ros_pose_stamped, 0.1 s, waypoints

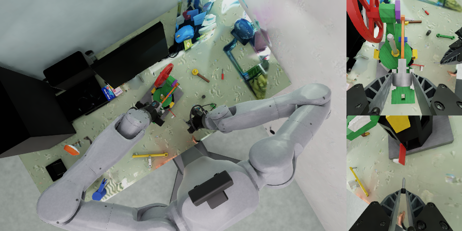R 219 -68 73, 22 46 -86, 25 -88 -41, 8. L 345 33 165, 13 -40 -91, -93 -37 2, 36. Camera 247 5 1154, 4 -2 -100, -50 -87 0
right_pose: {position: {x: 0.2188, y: -0.0676, z: 0.0733}, orientation: {x: -0.959, y: -0.096, z: -0.139, w: 0.227}}
right_gripper: {position: 0.0078}
left_pose: {position: {x: 0.3451, y: 0.0326, z: 0.1649}, orientation: {x: 0.809, y: -0.547, z: 0.171, w: 0.131}}
left_gripper: {position: 0.0357}

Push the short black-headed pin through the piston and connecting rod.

right_pose: {position: {x: 0.2307, y: -0.0584, z: 0.0886}, orientation: {x: -0.950, y: -0.087, z: -0.133, w: 0.269}}
right_gripper: {position: 0.0000}
left_pose: {position: {x: 0.3450, y: 0.0321, z: 0.1649}, orientation: {x: 0.812, y: -0.543, z: 0.170, w: 0.129}}
left_gripper: {position: 0.0000}
